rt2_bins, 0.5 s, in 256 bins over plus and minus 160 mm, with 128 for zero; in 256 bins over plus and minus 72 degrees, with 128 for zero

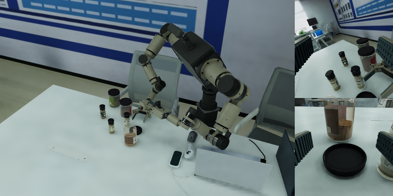R 464 103 67, 67 72 -17, 73 -68 0, 75. L 451 199 280, 40 -92 1, -87 -38 -33, 76. Camera 927 1531 1276, -29 -77 -56, -94 35 0

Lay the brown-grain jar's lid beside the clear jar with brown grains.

0 130 129 107 128 128 127 0 128 128 128 128 128 128 0
